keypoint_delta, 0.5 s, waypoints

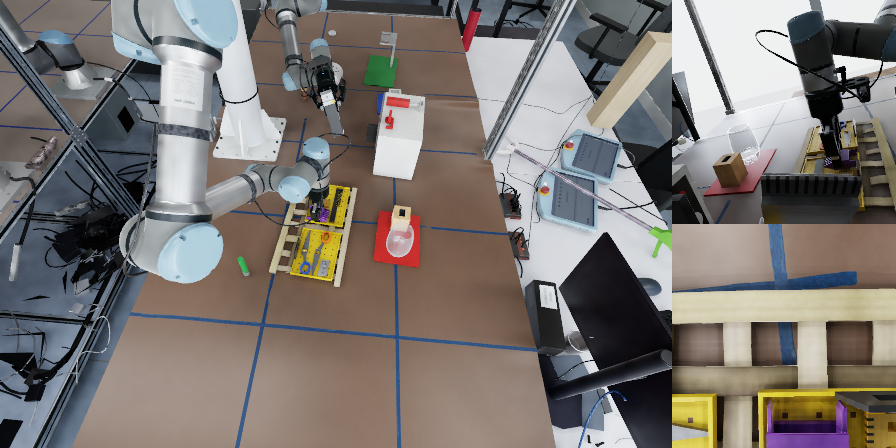R -47 985 732, 0 100 1, 19 -1 98, 61. L -5 822 1094, 17 26 -95, -96 28 -9, 43. Camera 1014, 1 82 57, 100 -1 0

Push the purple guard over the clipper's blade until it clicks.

R499500501509499538493500459 L500500500538490503463512496
